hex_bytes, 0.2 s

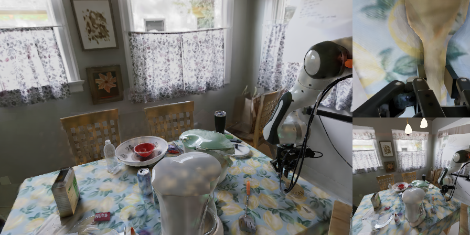R 507 686 842, 2 100 -9, -99 1 -10, 26. Camera 701, -2 37 93, 100 6 0

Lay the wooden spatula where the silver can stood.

8048047FD800800800FFF
